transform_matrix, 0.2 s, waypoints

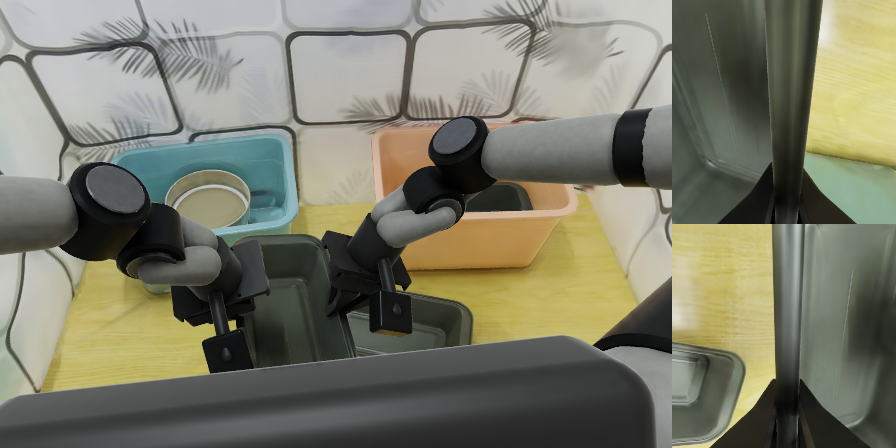R 296 -25 229, -19 50 -85, -3 86 51, 9. L 295 87 249, 15 -13 -98, -14 98 -15, 8. Camera -48 -10 790, 65 -4 -76, -10 -99 -3
right matrix: -0.982 -0.027 -0.189 0.296 -0.119 0.860 0.496 -0.025 0.149 0.509 -0.848 0.229; gripper: 0.009
left matrix: -0.980 -0.137 0.146 0.295 -0.156 0.979 -0.130 0.087 -0.125 -0.150 -0.981 0.249; gripper: 0.008

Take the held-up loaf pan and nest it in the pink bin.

right matrix: -0.982 -0.026 -0.186 0.298 -0.117 0.860 0.497 -0.025 0.147 0.510 -0.848 0.230; gripper: 0.000
left matrix: -0.979 -0.140 0.151 0.295 -0.160 0.979 -0.128 0.087 -0.130 -0.150 -0.980 0.249; gripper: 0.035
